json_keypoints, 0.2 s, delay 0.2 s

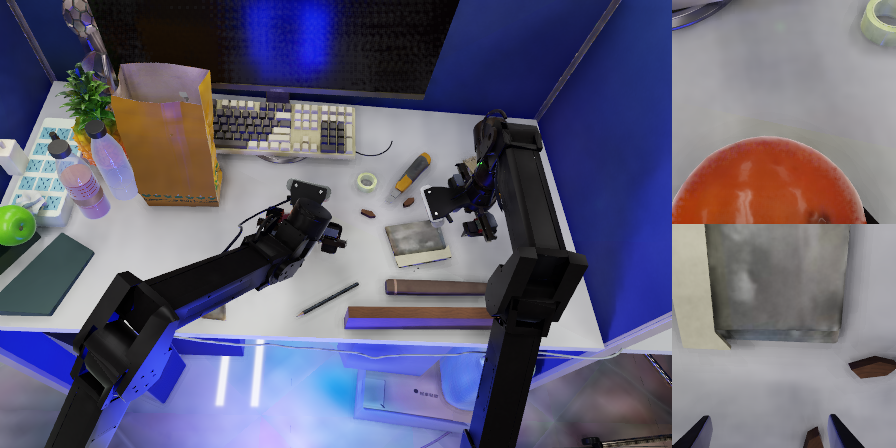R 460 -374 75, 0 0 -100, 99 11 0, 56. L 476 -64 43, 72 -23 -65, -31 -95 0, 71. Camera 0 -5 846, 50 -12 -86, -7 -99 10
{"right": {"points": [460.0, -373.8, 195.2, 422.6, -378.0, 75.1, 497.8, -369.3, 75.3]}, "left": {"points": [389.3, -36.3, 121.7, 461.7, -107.3, 43.2, 489.4, -21.2, 43.1]}}

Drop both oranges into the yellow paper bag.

{"right": {"points": [460.0, -373.8, 195.3, 423.3, -377.9, 75.2, 497.3, -369.3, 75.5]}, "left": {"points": [377.7, 1.1, 225.8, 459.7, -55.4, 154.3, 476.1, -7.6, 153.1]}}
